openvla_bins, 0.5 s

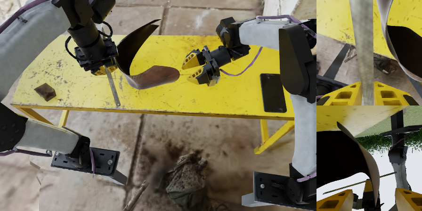R 95 -106 715, -89 41 18, 26 81 -52, 45. L -145 -101 629, 12 40 91, 94 -33 2, 12. Camera 704, -9 -44 -89

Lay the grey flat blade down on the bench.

150 106 107 133 152 133 121 89 123 172 123 119 115 0
